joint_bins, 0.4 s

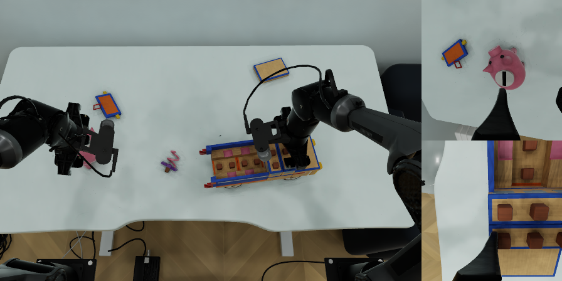R joints 22 106 -60 2 49 -78, 289 -180 135, -2 -2 -100, 99 14 -2, 77. L joints -10 84 -43 14 39 72, 280 286 188, 25 6 -97, -97 8 -24, 59. Camera -3 6 854, 40 -1 -92, 0 -100 1

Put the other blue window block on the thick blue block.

104 124 133 128 128 105 93 128 128 128 128 128 128 150
